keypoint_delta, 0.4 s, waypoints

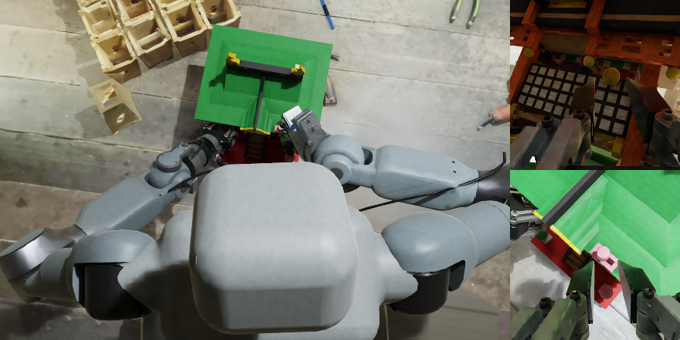R 75 1270 311, -28 87 41, 83 0 56, 22. L -45 1416 379, 52 58 63, -85 28 44, 27. Camera 1544, 0 99 17, 100 0 0

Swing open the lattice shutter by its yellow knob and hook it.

R485521507509499513505499502 L509511515503499498496502502
